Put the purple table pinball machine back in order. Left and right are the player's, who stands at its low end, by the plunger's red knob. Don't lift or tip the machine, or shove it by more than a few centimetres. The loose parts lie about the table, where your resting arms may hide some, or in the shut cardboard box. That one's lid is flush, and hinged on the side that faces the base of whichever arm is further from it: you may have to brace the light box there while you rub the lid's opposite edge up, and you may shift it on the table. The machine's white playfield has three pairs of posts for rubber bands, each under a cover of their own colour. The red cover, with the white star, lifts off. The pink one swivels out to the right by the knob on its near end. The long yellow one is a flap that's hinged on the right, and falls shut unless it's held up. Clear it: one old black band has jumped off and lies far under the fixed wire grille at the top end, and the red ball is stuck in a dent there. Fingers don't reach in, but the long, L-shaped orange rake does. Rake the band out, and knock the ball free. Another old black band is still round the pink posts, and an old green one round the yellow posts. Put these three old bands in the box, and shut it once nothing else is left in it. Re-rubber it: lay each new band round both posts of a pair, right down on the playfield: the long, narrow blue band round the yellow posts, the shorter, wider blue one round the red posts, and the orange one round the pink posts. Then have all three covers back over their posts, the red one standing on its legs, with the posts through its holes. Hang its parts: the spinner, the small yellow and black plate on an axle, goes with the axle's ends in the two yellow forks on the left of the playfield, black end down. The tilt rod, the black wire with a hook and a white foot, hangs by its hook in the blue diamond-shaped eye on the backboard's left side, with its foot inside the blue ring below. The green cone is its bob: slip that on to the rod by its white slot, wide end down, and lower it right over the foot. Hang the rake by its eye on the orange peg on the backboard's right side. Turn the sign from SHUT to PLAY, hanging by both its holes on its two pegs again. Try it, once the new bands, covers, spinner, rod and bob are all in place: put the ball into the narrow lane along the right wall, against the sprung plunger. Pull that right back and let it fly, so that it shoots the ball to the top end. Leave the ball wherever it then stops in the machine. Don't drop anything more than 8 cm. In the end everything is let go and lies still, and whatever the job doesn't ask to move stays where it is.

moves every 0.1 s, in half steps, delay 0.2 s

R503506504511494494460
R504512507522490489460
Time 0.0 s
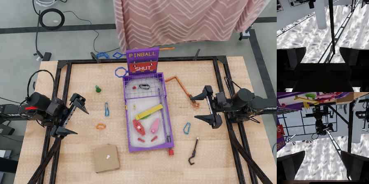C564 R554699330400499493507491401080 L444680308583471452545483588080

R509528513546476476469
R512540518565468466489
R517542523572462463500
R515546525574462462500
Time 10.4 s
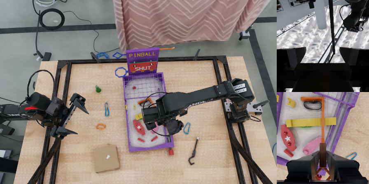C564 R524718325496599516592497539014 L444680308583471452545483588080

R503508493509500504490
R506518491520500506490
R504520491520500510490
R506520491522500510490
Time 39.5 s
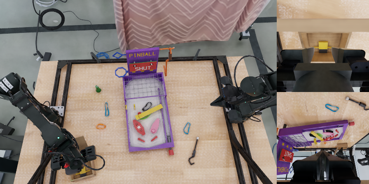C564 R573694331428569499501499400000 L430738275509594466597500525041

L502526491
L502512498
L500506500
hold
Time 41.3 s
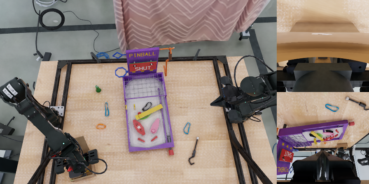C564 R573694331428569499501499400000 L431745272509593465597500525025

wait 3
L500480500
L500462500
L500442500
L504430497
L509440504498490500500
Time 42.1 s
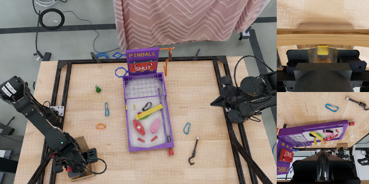C564 R573694331428569499501499400000 L430742273508594468597500525025

L516456509498482502500
L535470530500452508500
L548476545502430512500
L563478561503410516500
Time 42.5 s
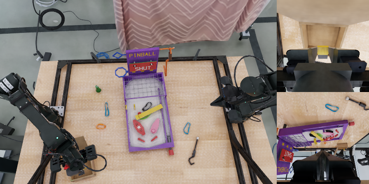C564 R573694331428569499501499400000 L432732275509594468594503535025

L568478566503402516500
L570478572501398516500
L570478572501398514500
L571476577500398512500
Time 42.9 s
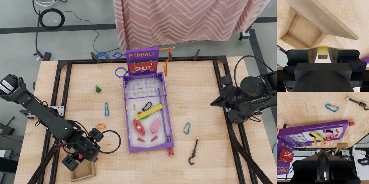C564 R573694331428569499501499400000 L444728287515597480555509583025

L569476580498398513500
L570476582498396511500
L572476581498398509500
L572478585498398509500
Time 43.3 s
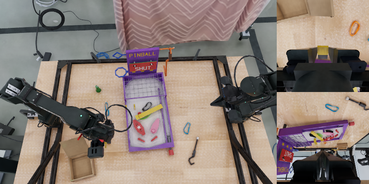C564 R573694331428569499501499400000 L457724303515599492485510598025

L571478590500398508500
L572476592500398508500
L570474592499398506500
L567476586499404506500
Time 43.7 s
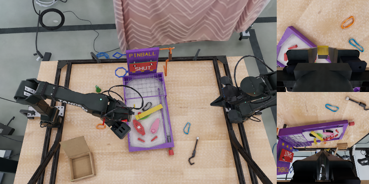C564 R573694331428569499501499400000 L471721320510599503423506564025

L563478581501410504500
L546498558501436504500
L531516541500456502500
L516528519500480500500
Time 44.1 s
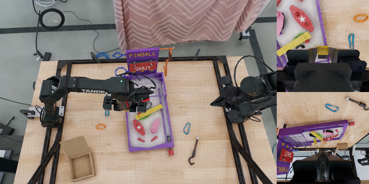C564 R573694331428569499501499400000 L483717337501600507400501505025

L510530508500492498500
L505516503
L502504502
L502496500
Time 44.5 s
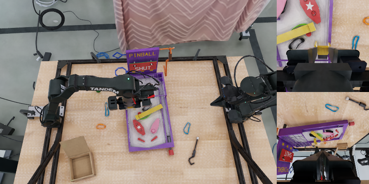C564 R573694331428569499501499400000 L485723341498600508400499490025

L502496500
L502496500
L504496499
L504496499
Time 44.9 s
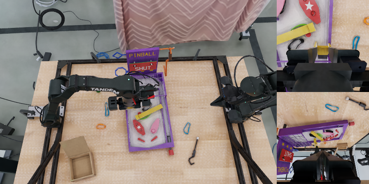C564 R573694331428569499501499400000 L485724341498600508400499491025

hold
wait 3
L500512500506502499500
L500524502512502500500
L500528502511500502500
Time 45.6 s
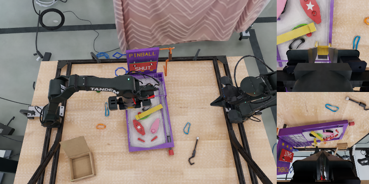C564 R573694331428569499501499400000 L486724341499600508400500491025

L500526502
L498522502
L498518502
L498510500
